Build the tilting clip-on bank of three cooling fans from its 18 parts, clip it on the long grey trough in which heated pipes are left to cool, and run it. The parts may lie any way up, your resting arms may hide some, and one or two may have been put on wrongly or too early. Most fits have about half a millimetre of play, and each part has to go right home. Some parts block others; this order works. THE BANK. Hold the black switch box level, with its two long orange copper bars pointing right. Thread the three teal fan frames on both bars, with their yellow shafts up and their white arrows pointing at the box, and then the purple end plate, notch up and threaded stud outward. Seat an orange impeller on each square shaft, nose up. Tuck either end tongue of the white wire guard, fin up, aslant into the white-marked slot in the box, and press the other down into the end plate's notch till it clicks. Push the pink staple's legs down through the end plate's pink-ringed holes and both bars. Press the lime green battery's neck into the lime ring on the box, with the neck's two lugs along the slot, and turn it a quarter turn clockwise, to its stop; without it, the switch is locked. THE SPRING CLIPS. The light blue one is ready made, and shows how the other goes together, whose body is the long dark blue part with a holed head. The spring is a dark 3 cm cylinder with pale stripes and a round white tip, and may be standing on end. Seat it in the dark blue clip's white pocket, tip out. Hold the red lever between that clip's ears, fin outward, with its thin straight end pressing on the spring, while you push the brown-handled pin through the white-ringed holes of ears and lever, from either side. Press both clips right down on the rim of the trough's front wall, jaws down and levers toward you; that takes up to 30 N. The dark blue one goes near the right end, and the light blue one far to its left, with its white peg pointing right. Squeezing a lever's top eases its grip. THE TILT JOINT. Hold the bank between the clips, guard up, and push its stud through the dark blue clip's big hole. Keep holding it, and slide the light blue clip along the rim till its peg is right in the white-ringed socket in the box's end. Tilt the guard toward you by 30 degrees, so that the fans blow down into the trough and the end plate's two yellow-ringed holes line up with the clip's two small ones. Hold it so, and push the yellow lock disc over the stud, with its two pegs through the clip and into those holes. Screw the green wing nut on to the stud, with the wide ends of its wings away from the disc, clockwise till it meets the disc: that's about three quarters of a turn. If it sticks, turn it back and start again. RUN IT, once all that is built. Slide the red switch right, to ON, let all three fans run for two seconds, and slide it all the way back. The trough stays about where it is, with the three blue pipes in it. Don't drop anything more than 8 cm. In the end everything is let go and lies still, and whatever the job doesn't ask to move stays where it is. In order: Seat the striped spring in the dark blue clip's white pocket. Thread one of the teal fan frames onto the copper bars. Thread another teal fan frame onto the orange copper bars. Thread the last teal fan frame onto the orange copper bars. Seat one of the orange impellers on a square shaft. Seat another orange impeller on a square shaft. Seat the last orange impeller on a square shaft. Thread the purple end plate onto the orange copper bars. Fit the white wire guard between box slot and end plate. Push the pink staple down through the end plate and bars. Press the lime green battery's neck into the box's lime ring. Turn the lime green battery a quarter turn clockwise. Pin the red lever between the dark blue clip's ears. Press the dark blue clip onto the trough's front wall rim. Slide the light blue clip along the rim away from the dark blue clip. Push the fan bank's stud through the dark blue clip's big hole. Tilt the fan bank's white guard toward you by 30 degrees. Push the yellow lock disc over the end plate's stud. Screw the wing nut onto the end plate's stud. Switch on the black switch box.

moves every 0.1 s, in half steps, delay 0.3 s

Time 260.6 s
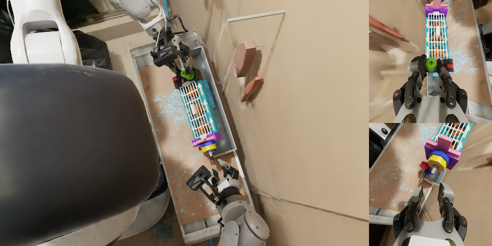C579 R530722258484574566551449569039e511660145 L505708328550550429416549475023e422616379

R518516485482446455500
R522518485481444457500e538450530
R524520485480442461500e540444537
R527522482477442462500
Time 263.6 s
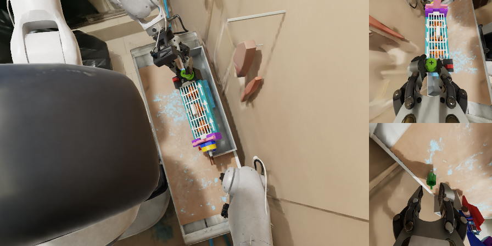C579 R545755247502600501403502526039e533634192 L505708328550550429416549475023e422616379

R509510499
R504512499
R499512502
R497514501e496492530
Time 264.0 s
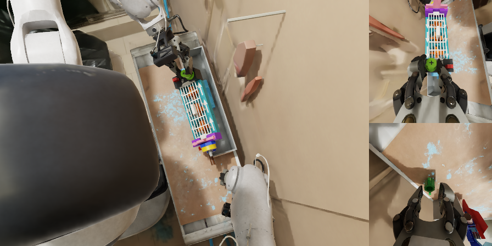C579 R545759247499600500403499525039e533634197 L505708328550550429416549475023e422616379

R499512502e496488535
R504508499
R502502501501498498460
R499500502500498500460
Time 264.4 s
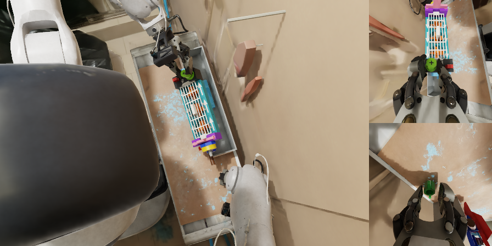C579 R545762247498600500403498526039e533635200 L505708328550550429416549475023e422616379

R497500501500500500472
R499500502500500500472
R500500500500500500472
hold
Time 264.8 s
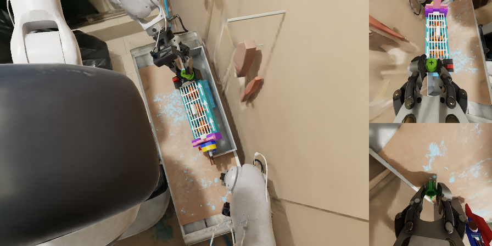C579 R545762247499600500403499525028e532633201 L505708328550550429416549475023e422616379

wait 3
R500480500501500496490
R500460500503500492490
R493442508527514503490
R481434517552530516490e494462390
R479440512559538525490e488484371
R480448508556536528490
R478456507555534532490
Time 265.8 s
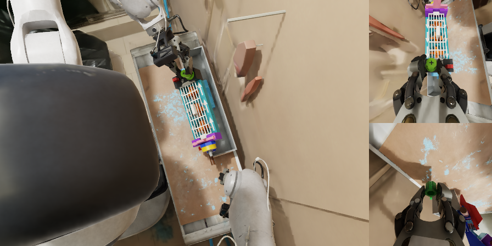C579 R542752249496598519406490533028e531629191 L505708328550550429416549475023e422616379

R478458507555534536490
R478460509556532541490
R480462508553528542490
R482464509550524545490
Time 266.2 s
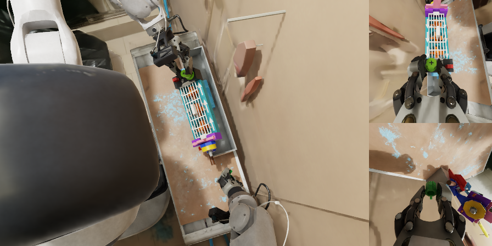C579 R537743252485583554419459542028e529630171 L505708328550550429416549475023e422616379

R480464508549520547490
R481468506544516543490e481568474
R482472504539512541490e483570483
R485474505534508537490
